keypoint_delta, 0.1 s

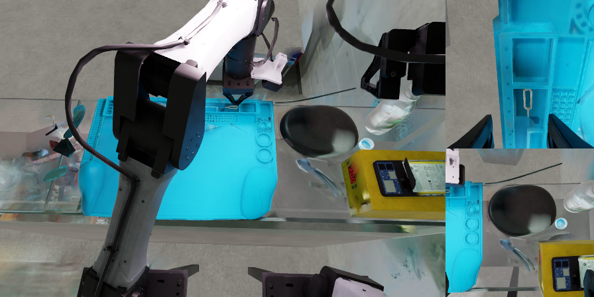R 235 247 205, 0 89 46, 100 2 -4, 98. L 34 494 373, 0 100 2, -2 2 -100, 42. Camera 550, 0 91 41, 100 0 0

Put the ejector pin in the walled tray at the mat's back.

R500500500 L491468484495499465496501525
